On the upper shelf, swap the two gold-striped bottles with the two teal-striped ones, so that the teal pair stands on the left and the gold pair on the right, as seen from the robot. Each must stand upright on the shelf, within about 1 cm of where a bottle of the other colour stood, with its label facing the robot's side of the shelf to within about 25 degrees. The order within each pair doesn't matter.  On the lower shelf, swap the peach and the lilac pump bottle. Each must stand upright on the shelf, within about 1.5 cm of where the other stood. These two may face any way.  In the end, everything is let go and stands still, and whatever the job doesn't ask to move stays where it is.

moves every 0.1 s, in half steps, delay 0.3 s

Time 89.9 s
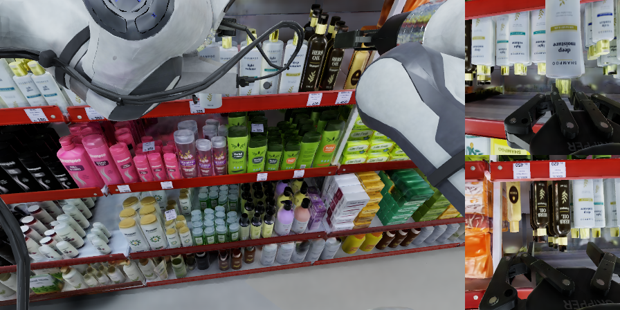C542 R564545390488534593401496488088e567569223 L484539388507532594400501507021e423556233

R555504469503502492500 L568486544
R541502472503500492500 L568486546498494498490
R533502473501500492500 L578484547498492498490
R526500474503500492500 L566484544498494498490
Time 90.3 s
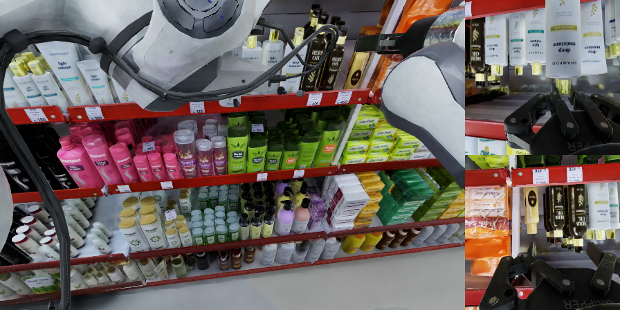C542 R575546389491535593400496492088e568571222 L497539390506532595400500507021e427555240

R518498476503500492500 L564482544498496496490
R510496477503500492500 L554482545498496496490
R506496478503498490500 L546482544498496496490
R506496478503498490500 L541484540499496494490
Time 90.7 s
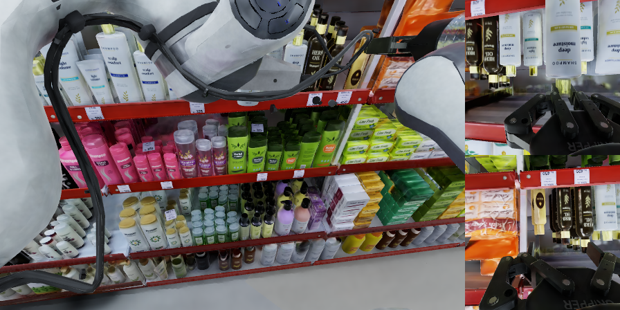C542 R580547388492535593400496493088e569571221 L509539392505532595400499505021e430555249

R506496478503498492500 L533482539499496494490
R504498480503498494500 L521484536499496494490
R503502484 L515484533497496494490
R501506490 L511486529497496494490
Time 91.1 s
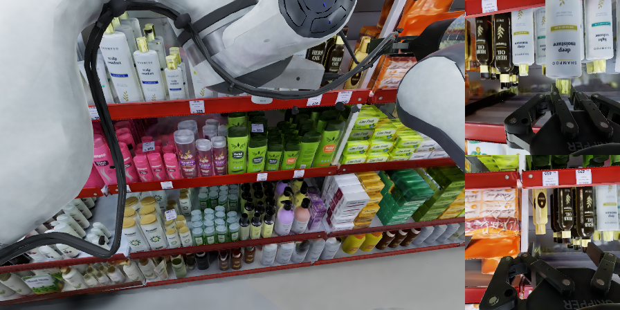C542 R580547387493535593400497493088e569572221 L518539394504531595400498505021e430555258

R498508496 L512486527497496494490
R498506502 L512488525496496496490
R498502504 L512488525496496496490
R500498504 L508490525496496496490
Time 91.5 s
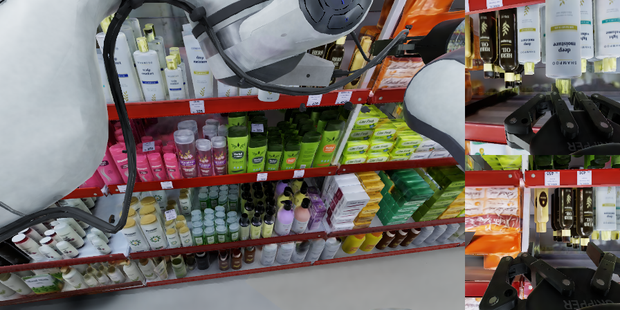C542 R581546385493534594400499493088e569573219 L522539396504531595400499504021e430555265

R500496504 L502490524497496494490
R500496504 L496490524497496494490
R500496504 L490488521499496494490
R500496504 L488488519498496496490
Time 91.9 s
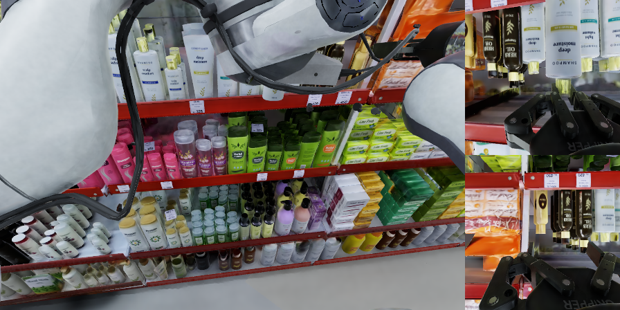C542 R581547384493534594400499492088e569574218 L525539396503531595400498504021e431556269

R500496504 L488488517
R500496504 L490490517
R500496504 L495494514
R500496504 L499498510
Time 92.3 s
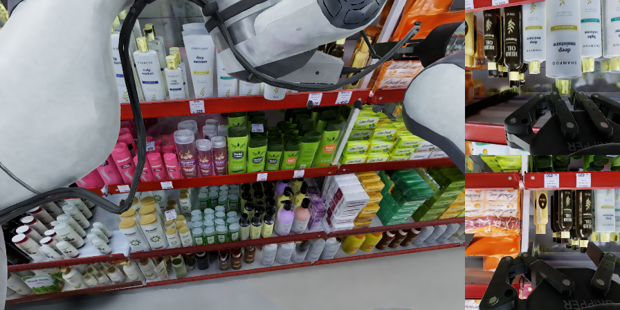C542 R581547384493534594400499492088e569574218 L524538397503531595400499503021e431557271

R500496504
R500496504
R500498504 L501500494
R500498504 L499498494
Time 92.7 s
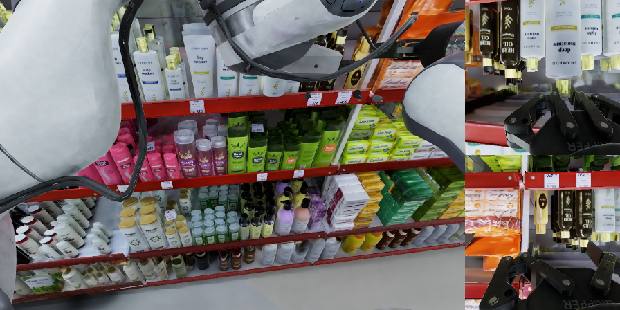C542 R581547384493534594400499492088e569574218 L524537399503532595400501503021e431557273

L497498494
L494498495
L494498497
L494498497
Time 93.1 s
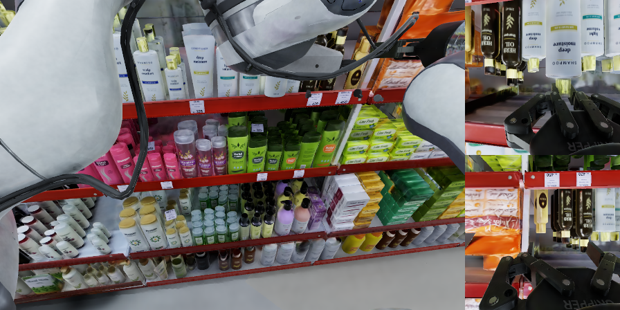C542 R581547384493534594400499492088e569573218 L525537399503532595400502503021e431557274

L494500497
L494500497
L494500497
L494500497
L494502499
L496504500
L498506500
L500506500
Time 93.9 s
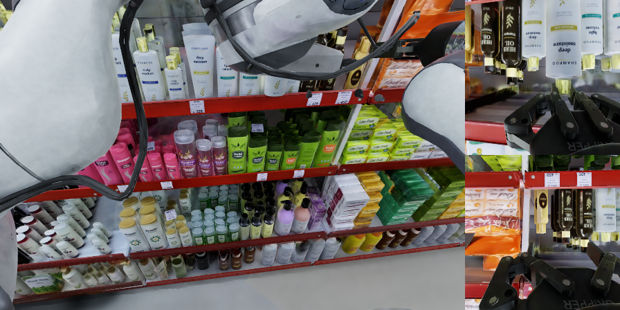C542 R581547385493534594400500493088e569573219 L524537399503532595400501503021e431557274

hold
hold
hold
hold
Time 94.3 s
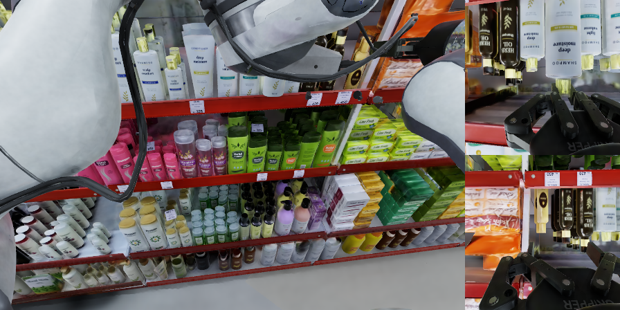C542 R581547385493534594400500493088e569573219 L524537399502532595400500502021e431557273

L506500505500504498490
L509500511500508498490
L510500523500510498490
L509500533500508498490
L506502541498508498490
L510504547498508498490
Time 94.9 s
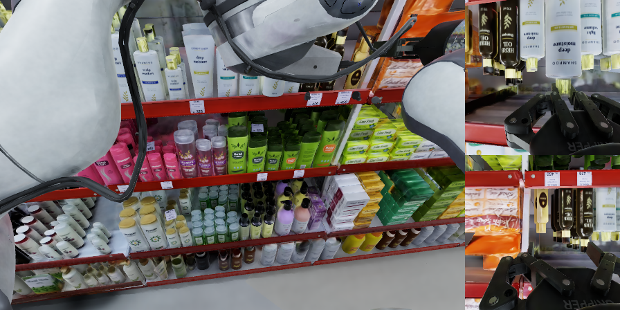C542 R581547385493534594400500493088e569573219 L524537399503531595400500503021e431557273

L515502554498508498490
L517498558498508498490
L521494560498508496490
L523496560498508496490
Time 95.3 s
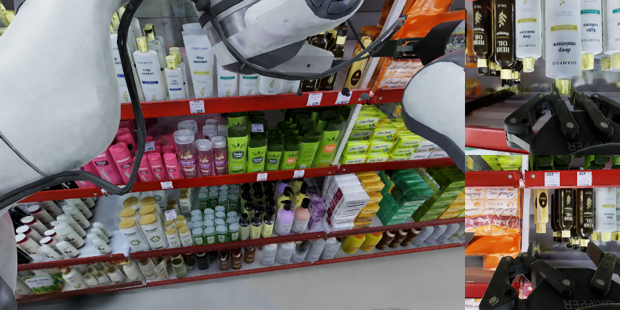C542 R581547385493534594400500493088e569573219 L522538403503531595400499503021e430557275

L523496552498506496490
L522498546498506498490
L521498534
L520498526
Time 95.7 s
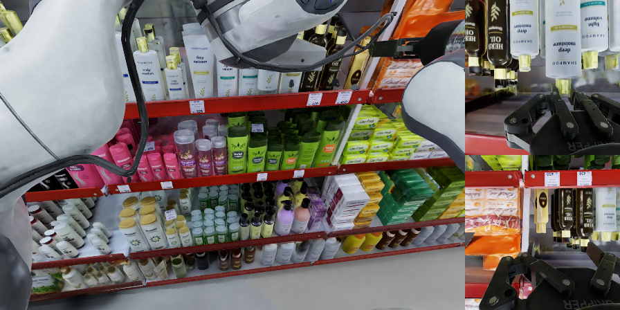C542 R581547385493534594400499493088e569573219 L521537409504531595400500504021e430559280

L518498518
L519498516
L517498514
L517498516
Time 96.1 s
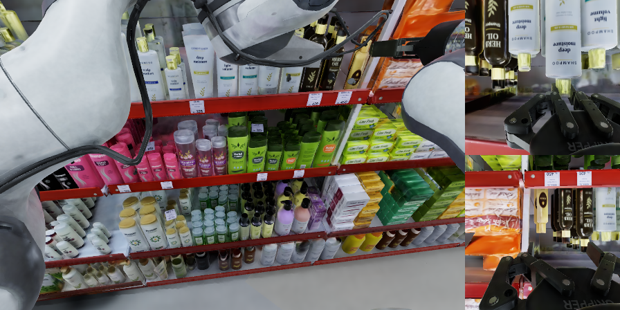C542 R581547385493534594400499493088e569573219 L522537412505531595400500505021e431560283

L513512515
L509524515
L503538510
L499540506
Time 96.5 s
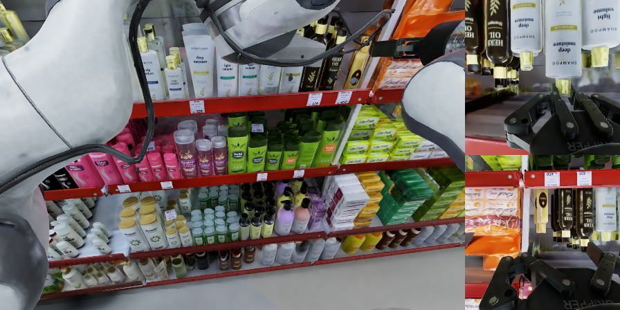C542 R581547385493534594400499493088e569573219 L523537412506531595400500506021e431561284

L498538500
L498536496
L495530493
L491522493504498496490
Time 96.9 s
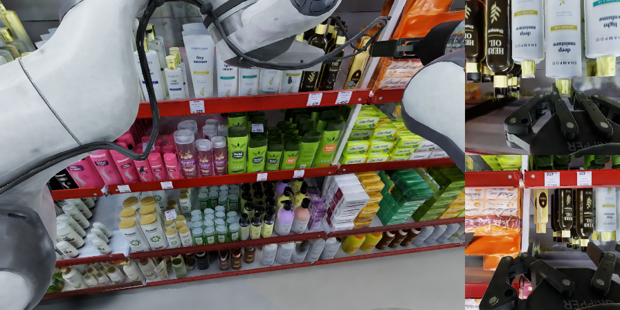C542 R581547385493534594400499493088e569573219 L524542414506533594400499507021e432562286

L487518493504498496490
L483518492506498497490
L481518490506498497490
L481520490506496497490
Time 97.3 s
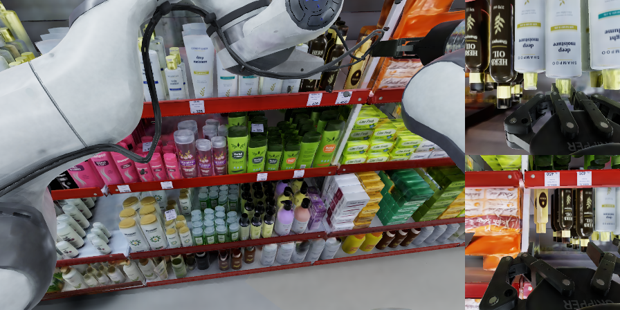C542 R581547385493534594400499493088e569573219 L526546415507534594400499508021e431562286

L481516488504496496490
L481510488504496498490
L483504488504496498490
L483504490504496496490
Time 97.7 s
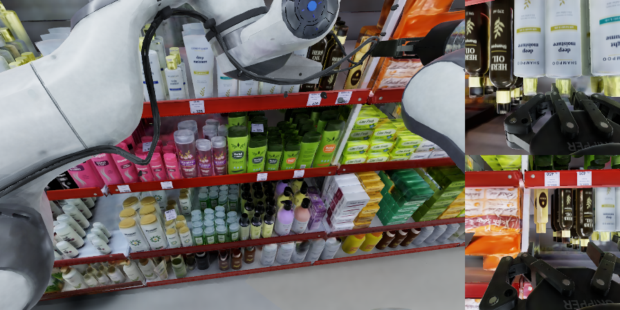C542 R581547385493534594400499493088e569573219 L526548415508533594400500508021e431561286

L483504490504496496490
L483504490504496496490
L485504491
L489506491
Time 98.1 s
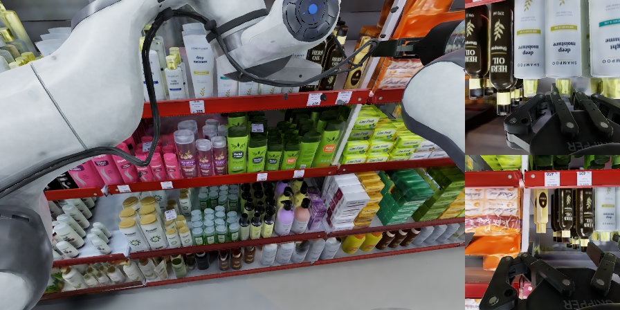C542 R581547385493534594400499493088e569573219 L525549415507533594400500508021e431561285

L493506493
L498506496
L502504500
L504504502
